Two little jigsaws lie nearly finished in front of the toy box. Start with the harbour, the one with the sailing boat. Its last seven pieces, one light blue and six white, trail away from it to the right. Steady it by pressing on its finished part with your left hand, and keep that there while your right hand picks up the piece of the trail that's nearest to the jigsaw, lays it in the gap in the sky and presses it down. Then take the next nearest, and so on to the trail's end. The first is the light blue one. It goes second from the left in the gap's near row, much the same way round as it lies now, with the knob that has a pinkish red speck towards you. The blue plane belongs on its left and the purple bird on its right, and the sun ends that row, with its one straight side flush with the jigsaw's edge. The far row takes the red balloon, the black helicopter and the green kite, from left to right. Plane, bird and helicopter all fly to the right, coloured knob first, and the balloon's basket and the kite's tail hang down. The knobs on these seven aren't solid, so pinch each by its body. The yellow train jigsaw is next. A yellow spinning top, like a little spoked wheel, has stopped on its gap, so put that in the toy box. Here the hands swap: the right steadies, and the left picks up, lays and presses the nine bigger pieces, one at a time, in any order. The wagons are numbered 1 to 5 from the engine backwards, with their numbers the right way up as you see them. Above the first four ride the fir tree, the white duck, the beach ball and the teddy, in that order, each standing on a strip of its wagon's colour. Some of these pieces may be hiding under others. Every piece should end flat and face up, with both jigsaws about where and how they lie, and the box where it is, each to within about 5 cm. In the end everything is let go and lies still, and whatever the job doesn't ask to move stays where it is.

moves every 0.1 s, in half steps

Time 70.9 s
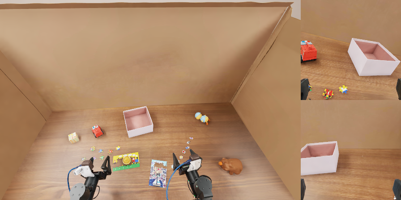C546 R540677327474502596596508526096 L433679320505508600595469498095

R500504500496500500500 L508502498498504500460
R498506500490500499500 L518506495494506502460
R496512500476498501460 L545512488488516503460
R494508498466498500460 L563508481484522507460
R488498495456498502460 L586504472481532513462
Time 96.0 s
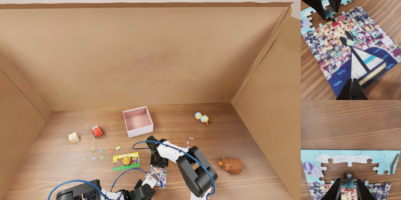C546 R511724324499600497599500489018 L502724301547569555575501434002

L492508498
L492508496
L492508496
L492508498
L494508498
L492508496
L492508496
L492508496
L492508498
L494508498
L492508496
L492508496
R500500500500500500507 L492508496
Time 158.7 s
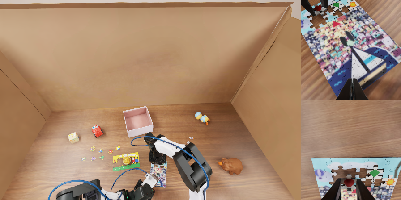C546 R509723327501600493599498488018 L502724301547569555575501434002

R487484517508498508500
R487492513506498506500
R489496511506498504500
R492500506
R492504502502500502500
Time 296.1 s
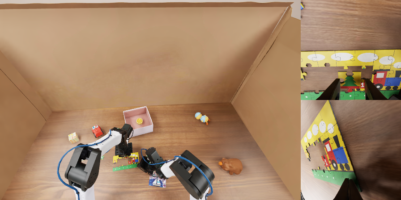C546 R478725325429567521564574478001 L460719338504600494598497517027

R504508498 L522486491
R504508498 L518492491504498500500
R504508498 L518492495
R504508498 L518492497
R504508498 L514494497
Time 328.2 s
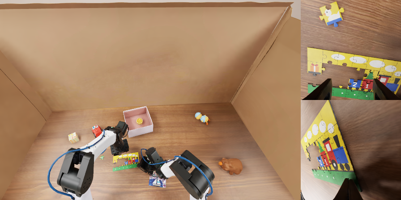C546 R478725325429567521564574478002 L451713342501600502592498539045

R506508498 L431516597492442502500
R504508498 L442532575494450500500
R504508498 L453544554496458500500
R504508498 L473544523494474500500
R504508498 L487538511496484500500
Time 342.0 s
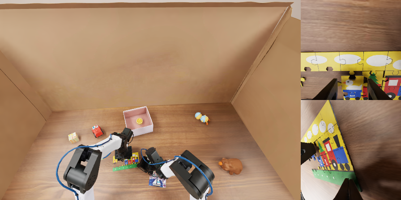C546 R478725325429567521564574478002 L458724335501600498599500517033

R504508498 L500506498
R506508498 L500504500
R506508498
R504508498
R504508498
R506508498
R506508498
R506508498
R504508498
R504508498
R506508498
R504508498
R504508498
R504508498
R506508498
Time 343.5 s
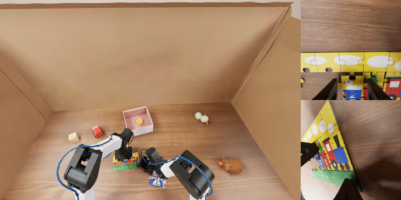C546 R478725325429567521564574478002 L458725335500600498599500517033

R506508498 L500500500500500502507
R504508498 L500500500500500502507
R504508498
R504508498
R504508498 L500492504502500498500
R506508498 L502486506504500498500
R504508498 L502486506
R506508498 L502486506
R506508498 L502486506
R504508498 L502486506
R504508498 L502486506
R504508498 L502488506
R506508498 L502488506
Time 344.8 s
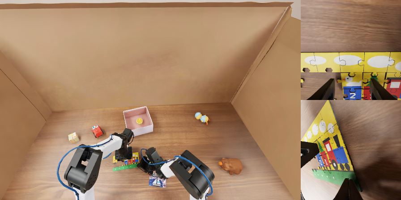C546 R478725325429567521564574478002 L458725335500600498599501517039

R504508498 L502488504
R506508498 L502490504
R504508498 L502494502
R506508498
R504508498
R504508498
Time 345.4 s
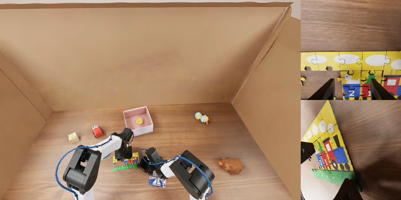C546 R478725325429567521564574478002 L458723336500600500599500517039

R504508498 L500498500500500500466
R506508498 L500498500500500500466
R506508498 L500500502500500500487
R504508498
R504508498
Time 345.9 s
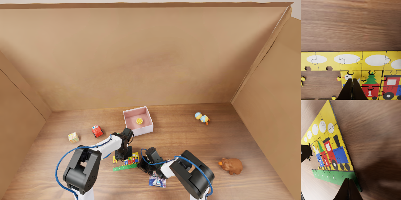C546 R478725325429567521564574478002 L458723336500600500599500517002

R504508498
R506508498 L500504500
R506508498 L498508498
R504508498 L498512496496500500500
R504508498 L496516494
R506508498 L496518492494500502500
R506508498 L499522490492500502500
R504508498 L497526488492500502500
R506508498 L497530488490500503500
R504508498 L495532486490500503500
R504508498 L495530488490500503500
R504508498 L495526488492500502500
R504508498 L497524490492500502500
R504508498 L497524490492500502500
R506508498 L497524490492500502500
R504508498 L500508496498500500500
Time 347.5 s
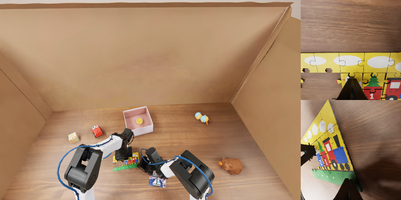C546 R478725325429567521564574478002 L458725335500600498599501517002

R504508498 L504486504506500498500
R506508498 L504476508508500496500
R506508498 L503468510510500497500
R506508498 L503472510510500497500
R504508498 L502478508508500496500
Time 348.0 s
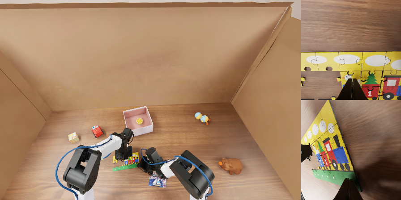C546 R478725325429567521564574478002 L458723336500600500599500517002

R504508498 L502484506506500498500
R506508498 L502486504
R506508498 L502486504
R504508498 L500486504
R504508498 L500488504
R506508498 L500494502
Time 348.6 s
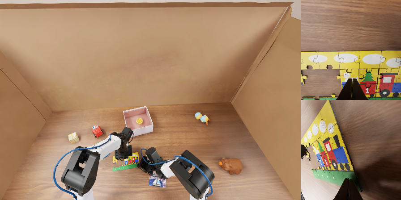C546 R478725325429567521564574478002 L458721336501600502599499517002

R504508498
R506508498
R506508498
R504508498
R504508498
R506508498 L494492500500502500500
R504508498 L488482503500506500500
R506508498 L459470514500532502540
R506508498 L429460526500556504540
R504508498 L391460546500582504522
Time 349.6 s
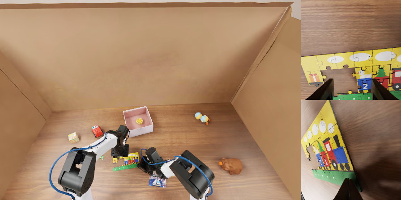C546 R478725325429567521564574478002 L451718338501600501600499504042

R504508498 L375462556502602504505
R506508498 L363474555500616504500
R506508498 L359488551496626504500
R504508498 L359508545492632506500
R504508498 L360520539490634503500
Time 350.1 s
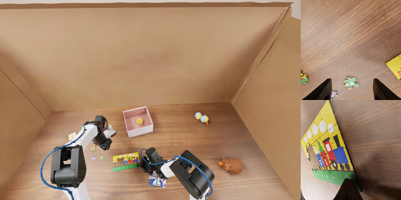C546 R478725325429567521564574478002 L422711350499600503583502444045

R506508498 L368528531490634503500
R506508498 L374532527492634502500
R504508498 L401540515492620500500
R504508498 L424546504490604497500
R506508498 L458546494492572498500
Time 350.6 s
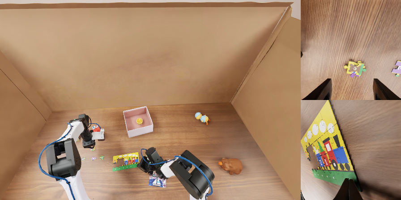C546 R478725325429567521564574478002 L400716353498600501529502404045

R504508498 L479544489492544496500
R506508498 L493534488494522496500
R506508498 L499534484492512496500
R504508498 L501534482490506493500
R504508498 L501530484490502493500
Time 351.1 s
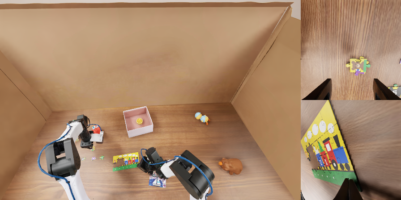C546 R478725325429567521564574478002 L398717354497600502516503401045

R506508498 L499528486492502494500
R506508498 L499530486492500494500
R504508498 L501526486492500496500
R504508498 L505520490494500496500
R506508498 L506510496
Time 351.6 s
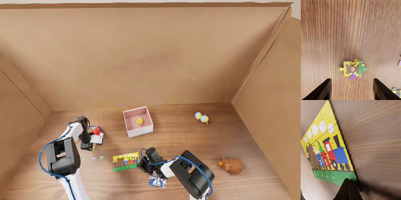C546 R478725325429567521564574478002 L398720352499600499516499401045

R506508498 L504504500
R504508498 L504500500
R506508498
R506508498
R504508498
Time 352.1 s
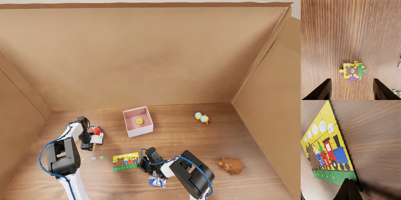C546 R478725325429567521564574478002 L398720352500600499515499401045

R504508498
R506508498 L502508500
R506508498 L502514500
R504508498 L502520500
R506508498 L502518502
R506508498 L500516502
R504508498 L500512502
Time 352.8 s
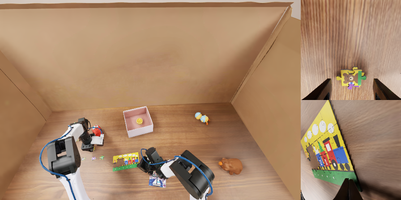C546 R478725325429567521564574478002 L398724352500600498515498401045

R504508498 L500508502
R506508498 L500506502
R506508498 L500506504
R504508498 L500506504
R504508498 L500506502
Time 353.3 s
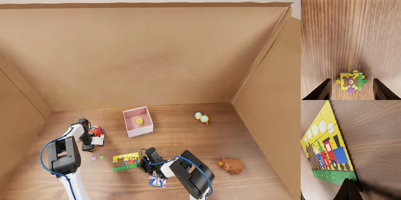C546 R478725325429567521564574478002 L398725352500600498515498401045

R506508498 L500504502
R506508498
R504508498
R506508498
R506508498
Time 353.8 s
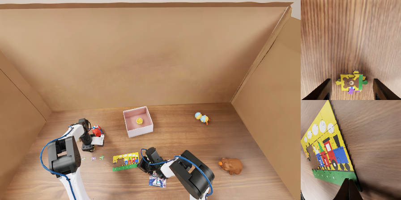C546 R478725325429567521564574478002 L398725352500600498515498401045

R506508498
R506508498
R504508498
R504508498
R506508498
R506508498
R504508498
R506508498
R506508498 L500500500500500500486
R506508498 L500500500500500500486
R506508498 L500500500500500500494
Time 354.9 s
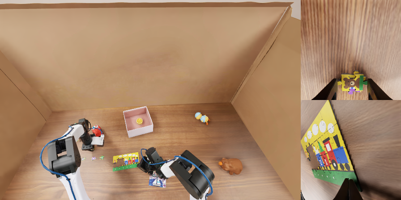C546 R478725325429567521564574478002 L398725352500600498515498401033

R504508498
R506508498
R506508498
R506508498 L500486504504500500500
R506508498 L498474508508500502500
R506508498 L508462504508498502500
R504508498 L518448499506496500500
R506508498 L543442488506494498500
R506508498 L565438483508492498500
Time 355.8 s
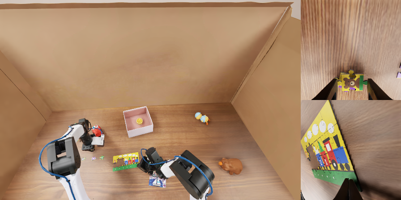C546 R478725325429567521564574478002 L401723350500600499517499401033

R504508498 L581440478508490496500
R504508498 L585448474506490496500
R506508498 L584456472504490496500
R506508498 L584462470504490496500
R506508498 L559468481504490496500
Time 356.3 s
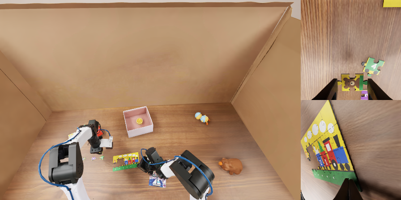C546 R478725325429567521564574478002 L418718344502600498518497402033

R506508498 L559470481506492496500
R504508498 L565472477504494496500
R504508498 L580470470504496496500
R506508498 L561470485506496496500
R504508498 L559474485506494496500
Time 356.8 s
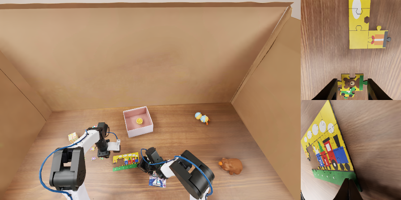C546 R478725325429567521564574478002 L430718337504600495518495402033

R506508498 L559478485506496496500
R506508498 L563478483506496496500
R506508498 L555476489506498496500
R506508498 L544478492508498496500
R506508498 L536482496508498498500
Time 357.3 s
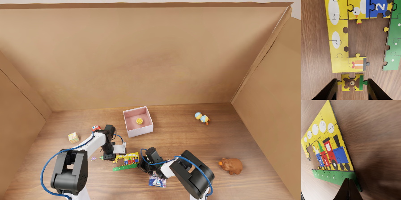C546 R478725325429567521564574478002 L440718333505600494518493402033

R504508498 L532482496508500498500
R504508498 L524486501508500498500
R504508498 L518490505508498500500
R506508498 L514492505508498500500
R506508498 L512492505508498502500
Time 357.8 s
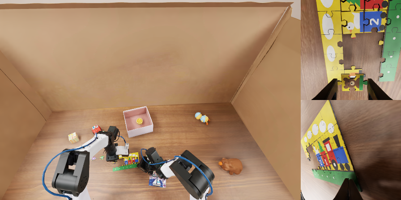C546 R478725325429567521564574478002 L443719332505600495517494402033

R506508498 L508494502506498502500
R506508498 L508494504506498504500
R506508498 L504494504506498504500
R506508498 L504494504506498504500
R504508498 L500492504504498504500
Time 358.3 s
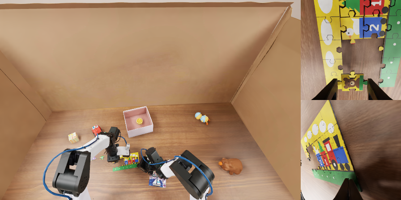C546 R478725325429567521564574478002 L445720332505600496517495402033

R506508498 L500492504
R506508498 L500490504
R506508498 L500490504
R506508498 L498490504
R506508498 L498490504
